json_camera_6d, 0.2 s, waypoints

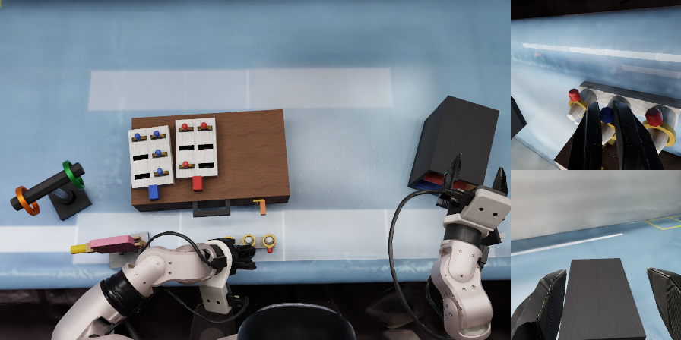R 346 -4 753, 36 -87 33, 93 35 -11, 60. L -15 149 891, 51 1 86, -86 3 51, 10. Camera 940, 0 -27 -96
{"right": {"position": [0.346, -0.004, 0.753], "rotation": [0.024, -0.348, -0.937, 0.931, 0.349, -0.106], "gripper": 0.060}, "left": {"position": [-0.015, 0.149, 0.891], "rotation": [0.024, 0.999, -0.026, -0.859, 0.033, 0.510], "gripper": 0.010}}

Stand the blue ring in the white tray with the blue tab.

{"right": {"position": [0.346, -0.004, 0.753], "rotation": [0.024, -0.349, -0.937, 0.931, 0.349, -0.106], "gripper": 0.060}, "left": {"position": [-0.015, 0.144, 0.872], "rotation": [0.025, 0.999, -0.023, -0.859, 0.033, 0.511], "gripper": 0.004}}
